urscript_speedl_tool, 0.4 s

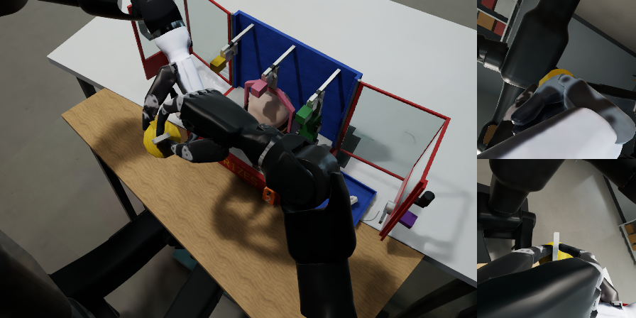R -113 477 343, -83 55 -11, -47 -58 67, 6, tips -22 111 161, -22 139 178, -27 98 112, -47 103 114, -63 103 107. L -121 524 383, -46 11 -88, 82 45 -37, 55, tips 48 99 159, 49 176 163, 42 111 102, 62 113 95, 78 117 89. Camera 821, 0 84 54, 100 0 0

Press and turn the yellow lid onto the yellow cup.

speedl(in_tool([0.004, -0.002, -0.001, -0.01, 0.01, 0.00]), a=5) # right
rq_move(255) # right
set_thumb([0.000, 0.000, 0.000]) # right
set_index([0.000, 0.000, 0.000]) # right
set_middle([0.000, 0.000, 0.000]) # right
set_ring([0.000, 0.000, 0.000]) # right
set_little([0.000, 0.000, 0.000]) # right
speedl(in_tool([-0.011, 0.001, 0.004, 0.00, 0.00, 0.00]), a=5) # left
rq_move(217) # left
set_thumb([0.000, 0.000, 0.000]) # left
set_index([0.000, 0.000, 0.000]) # left
set_middle([0.000, 0.000, 0.000]) # left
set_ring([0.000, 0.000, 0.000]) # left
set_little([0.000, 0.000, 0.000]) # left
